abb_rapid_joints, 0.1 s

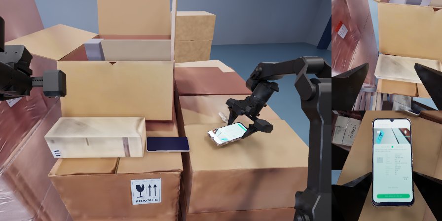R joints -10 123 97 -74 -23 -119, 377 -312 62, -8 40 -91, 96 28 4, 70. L joints 0 69 73 -44 0 0, 351 311 281, 76 0 -65, 0 -100 0, 86. Camera -125 28 514, 83 -10 -56, -13 -99 0
T_ROB_R: MoveAbsJ [-10.4,122.7,97.0,-74.1,-22.7,-119.1], vmax, fine, tool0;
T_ROB_R: g_MoveTo 70.1;
T_ROB_L: MoveAbsJ [0.3,69.5,73.5,-44.5,0.4,0.5], vmax, fine, tool0;
T_ROB_L: g_MoveTo 86.0;

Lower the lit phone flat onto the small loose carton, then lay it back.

T_ROB_R: MoveAbsJ [-11.6,126.2,95.0,-69.5,-22.1,-123.2], vmax, fine, tool0;
T_ROB_R: g_MoveTo 29.0;
